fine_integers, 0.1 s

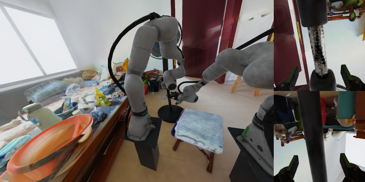R 622 174 331, 56 82 -11, -83 56 1, 90. L 621 183 574, 97 24 1, -24 97 2, 90. Camera -436 49 883, 81 45 -39, 40 -89 -20
62238,17363,33053,-8040,15376,7315,9038,62149,18332,57351,-1722,15592,2119,9036

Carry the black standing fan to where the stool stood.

62447,17785,33516,-6813,15967,6051,9079,62538,18770,56970,-604,15988,684,9080
